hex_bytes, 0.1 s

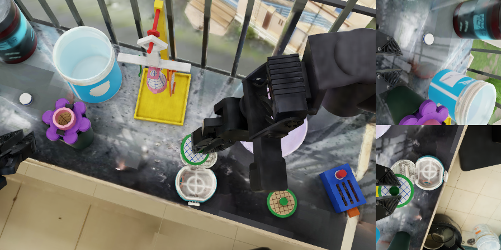R 26 761 189, -45 89 -8, -89 -45 -2, 15. L -335 834 223, 27 70 66, 96 -18 -20, 22. Camera 891, 0 96 29, 100 0 0

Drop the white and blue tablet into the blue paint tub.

7E47FA7FE7FD80C825FFF8427E882C8197F5806C7B
